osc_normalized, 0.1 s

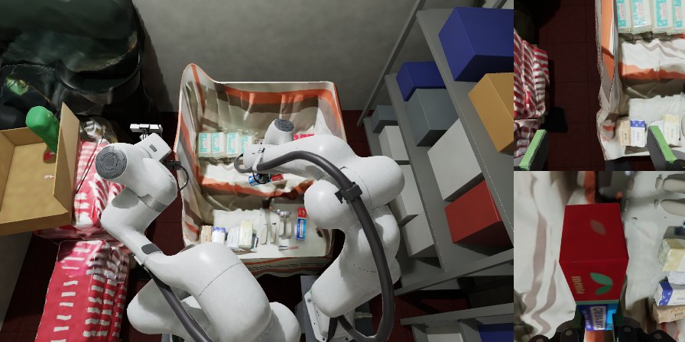R 462 -6 90, -6 21 -98, -100 -1 6, 27. L 350 316 392, 47 0 -88, -1 -100 0, 91. Camera -135 39 1240, 48 -3 -88, -3 -100 1

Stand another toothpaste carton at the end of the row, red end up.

[0.104, -0.059, 0.016, -0.188, -0.010, 0.009, 1.00, 0.000, 0.000, 0.000, 0.000, 0.000, 0.000, -1.00]
